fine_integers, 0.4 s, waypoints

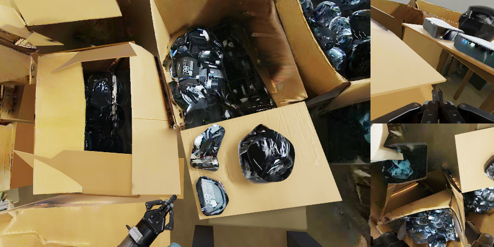R 378 -285 610, 48 1 -88, 2 100 2, 87. L 263 318 187, 69 -60 -41, -54 -80 26, 1. Camera 454 196 847, 12 12 -99, 1 -99 -12
37785,-28527,60956,322,26421,205,8699,26322,31825,18740,22155,-4839,12909,66

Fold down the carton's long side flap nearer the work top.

37786,-28527,60959,322,26421,204,8704,26747,31842,18736,22215,-4778,12733,39
